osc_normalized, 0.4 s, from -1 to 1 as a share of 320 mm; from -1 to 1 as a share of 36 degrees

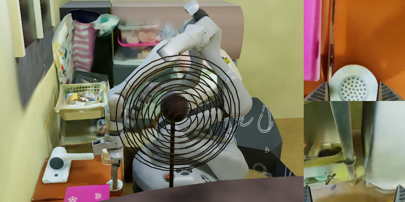R 437 -218 -297, 51 2 -86, 0 -100 -2, 119. L 420 504 -158, 4 2 -100, 14 -99 -1, 69. Base. Camera 313 1911 742, -4 -94 -34, -100 4 0

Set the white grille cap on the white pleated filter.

[0.000, 0.000, 0.000, 0.000, 0.000, 0.000, -0.99, 0.004, 0.002, 0.247, 0.008, -0.007, -0.001, -0.04, 0.000, 0.000, 0.000]
